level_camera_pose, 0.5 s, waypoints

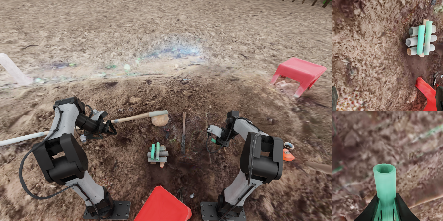R 323 764 427, -15 98 16, 46 -7 88, 14. L -291 634 391, 50 86 6, 86 -50 -3, 96. Camera 835, 1 75 66, 100 -2 0
R581691357485598516546493588014 L427659348550586506586450497096

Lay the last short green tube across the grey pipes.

R561680356492598517571494571007 L427658348550586507586450496096
